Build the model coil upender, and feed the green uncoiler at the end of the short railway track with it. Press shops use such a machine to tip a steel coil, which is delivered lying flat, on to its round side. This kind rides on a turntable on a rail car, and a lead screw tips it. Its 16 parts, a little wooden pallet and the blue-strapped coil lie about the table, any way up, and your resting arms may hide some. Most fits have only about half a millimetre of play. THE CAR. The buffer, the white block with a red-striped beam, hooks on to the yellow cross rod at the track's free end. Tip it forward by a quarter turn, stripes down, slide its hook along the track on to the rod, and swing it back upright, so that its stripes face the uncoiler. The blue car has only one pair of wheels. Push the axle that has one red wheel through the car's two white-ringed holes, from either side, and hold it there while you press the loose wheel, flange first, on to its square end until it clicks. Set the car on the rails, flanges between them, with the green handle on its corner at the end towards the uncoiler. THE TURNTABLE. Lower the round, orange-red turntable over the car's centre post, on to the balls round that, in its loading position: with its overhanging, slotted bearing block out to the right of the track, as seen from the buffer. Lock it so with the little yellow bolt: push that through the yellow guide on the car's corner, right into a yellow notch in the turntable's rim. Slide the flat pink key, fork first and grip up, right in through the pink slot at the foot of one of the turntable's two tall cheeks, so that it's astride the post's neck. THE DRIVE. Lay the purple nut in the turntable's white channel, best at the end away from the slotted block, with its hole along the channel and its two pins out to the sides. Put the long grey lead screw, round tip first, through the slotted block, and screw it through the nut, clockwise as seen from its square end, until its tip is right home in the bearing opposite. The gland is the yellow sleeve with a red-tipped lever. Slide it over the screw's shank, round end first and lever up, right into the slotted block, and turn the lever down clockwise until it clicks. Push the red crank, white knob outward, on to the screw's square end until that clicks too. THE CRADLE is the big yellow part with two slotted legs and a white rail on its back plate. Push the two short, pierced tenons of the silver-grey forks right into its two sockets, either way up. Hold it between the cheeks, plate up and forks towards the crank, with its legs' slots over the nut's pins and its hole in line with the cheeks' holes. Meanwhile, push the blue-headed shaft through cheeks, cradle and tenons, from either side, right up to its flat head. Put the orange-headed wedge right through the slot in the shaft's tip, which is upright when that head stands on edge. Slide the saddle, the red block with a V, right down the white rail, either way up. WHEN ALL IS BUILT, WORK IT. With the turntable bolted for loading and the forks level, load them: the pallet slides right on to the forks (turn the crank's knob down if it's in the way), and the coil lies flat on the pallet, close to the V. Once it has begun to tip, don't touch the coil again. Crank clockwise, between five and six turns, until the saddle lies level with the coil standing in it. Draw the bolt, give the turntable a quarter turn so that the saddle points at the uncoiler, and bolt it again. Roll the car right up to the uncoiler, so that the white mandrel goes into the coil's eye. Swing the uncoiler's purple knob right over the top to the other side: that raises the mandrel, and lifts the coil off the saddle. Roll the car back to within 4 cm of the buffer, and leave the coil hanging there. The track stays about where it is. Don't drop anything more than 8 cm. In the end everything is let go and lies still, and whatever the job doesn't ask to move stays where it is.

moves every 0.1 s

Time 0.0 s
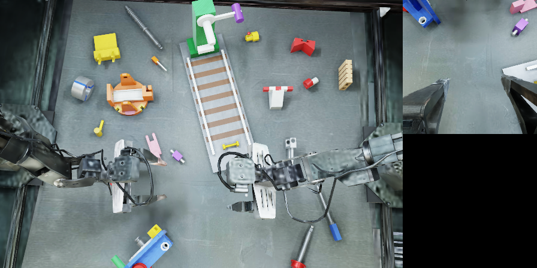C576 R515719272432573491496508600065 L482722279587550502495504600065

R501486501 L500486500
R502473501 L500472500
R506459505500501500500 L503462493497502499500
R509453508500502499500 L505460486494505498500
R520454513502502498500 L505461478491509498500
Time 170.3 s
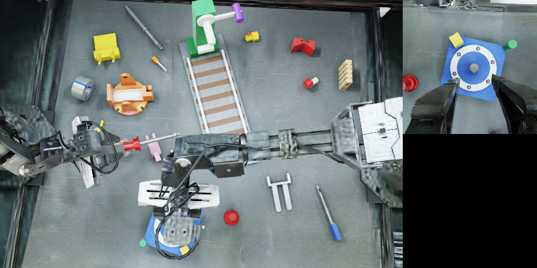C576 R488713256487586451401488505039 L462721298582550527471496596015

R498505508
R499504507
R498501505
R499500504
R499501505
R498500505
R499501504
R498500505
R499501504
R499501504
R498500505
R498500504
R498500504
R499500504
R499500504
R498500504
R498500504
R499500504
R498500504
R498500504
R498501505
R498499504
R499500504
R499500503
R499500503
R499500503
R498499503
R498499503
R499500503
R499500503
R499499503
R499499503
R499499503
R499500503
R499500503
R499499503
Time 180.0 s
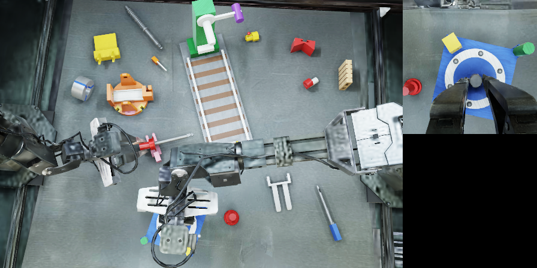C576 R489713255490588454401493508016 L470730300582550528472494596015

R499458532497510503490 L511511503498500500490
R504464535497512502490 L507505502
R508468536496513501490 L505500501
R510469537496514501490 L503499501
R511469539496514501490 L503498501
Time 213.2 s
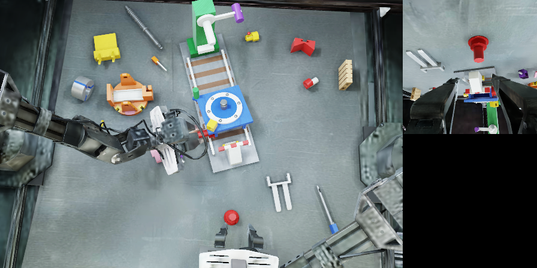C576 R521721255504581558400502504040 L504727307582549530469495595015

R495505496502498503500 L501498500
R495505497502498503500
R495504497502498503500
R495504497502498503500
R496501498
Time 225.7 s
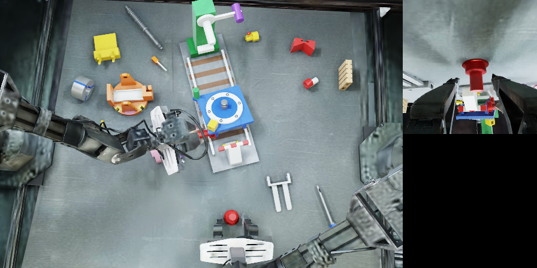C576 R520734261498580561400498498033 L504726307582548529469495595015

R499498499500500501460
R499498499500500500475
R500498499500500500485
R499497499500500501485
R499498499500500500485
R499499499
R499498499
R499498498
R499499499
hold
R499499498
R499498499
R499498499
R499498499
R499498499
R498498499
R499499499
R499498498
R499498498
R499498499
R499498498
R499498499
R499498498
R499498498
R499499498
R499498498
R498498498
R499498499
R499498499
hold
R500487500498500500490
R499475503497500500490
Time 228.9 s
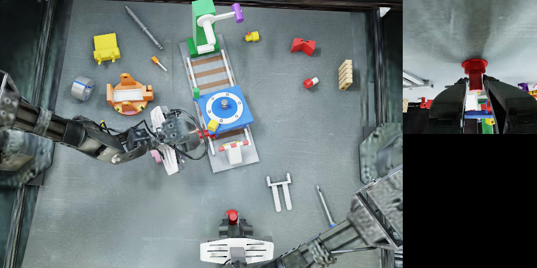C576 R520732261498580560400498498016 L504726307583548529469495595015

R500471508492500499490
R501476513489501498490
R503485519484502499490
R504492521481502500490
R505495521478502502490
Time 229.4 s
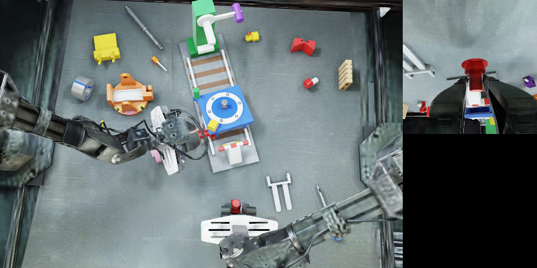C576 R521725268500590543400500501016 L504726307583548529469495595015

R507498520477503503490
R506497519478504506490
R506496519478504507490
R506494519480505510490
R505493518481506512490
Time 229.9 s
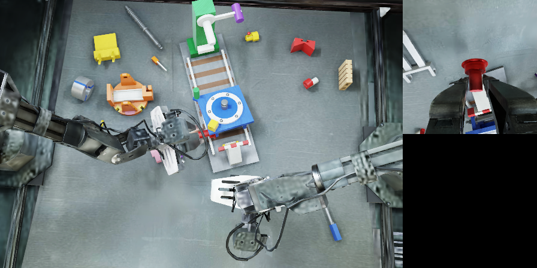C576 R524723278491599513401490509016 L504726307583548529469495595015

R505491519482507513490
R504491519483508514490
R504490522485510516490
R504489523487511517490
R504488525490511517490
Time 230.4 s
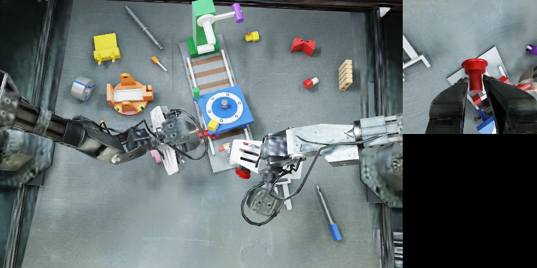C576 R527718288468595495408470525016 L504726307583548529469495595015

R504488527491512518490
R507489529493513518490
R508489531495515517490
R510491534497516516490
R511493535499516516490
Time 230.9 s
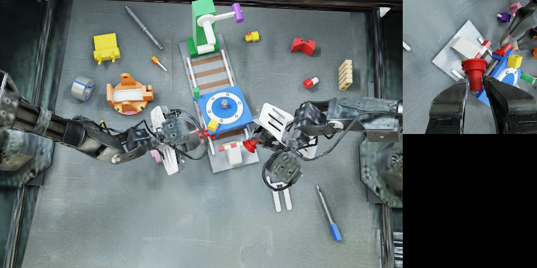C576 R531712301443582498426450544016 L504726307583548529469495595015

R511500538502517513490
R511506540503517511490
R508508529503513507490
R507513530504512505490
R507518532505513505490
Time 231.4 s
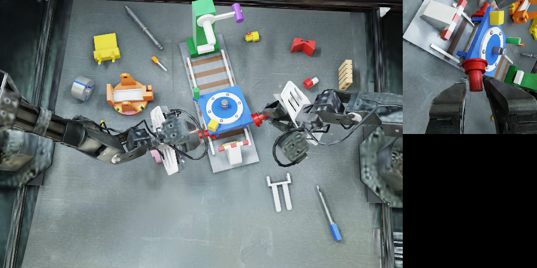C576 R535713316433572516445436554016 L504726307583548529469495595015

R507519533505513504490
R508523532505512506490
R509527532505512508490
R507522522504508506490
R507520513501505509490
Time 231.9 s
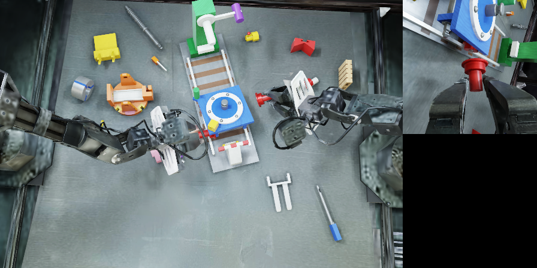C576 R538720329429562533462427556016 L504726307583548529469495595015

R508522506498504511490
R509521497494501514490
R508518487491498515490
R506513487493497510490
R504511485493496507490
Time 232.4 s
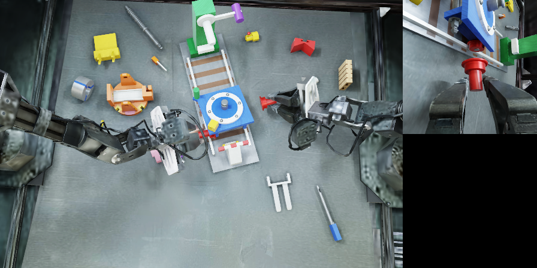C576 R541725327418549530477424561016 L504726307583548529469495595016

R502509485492497506490
R503510484491498505490
R503509487493498504490
R502509489494499502490
R500508491495499501490
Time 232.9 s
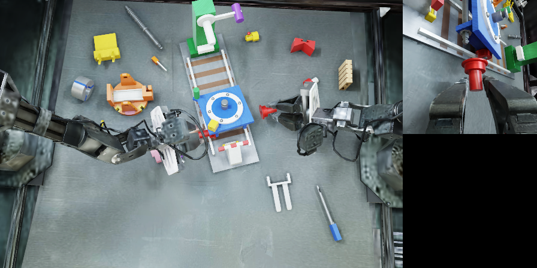C576 R541726322413544523481428566016 L504726307583548529469495595016

R499509491495499501490
R498510490495499501490
R498509489495499500490
R499508492496499499490
R500506495497500499490
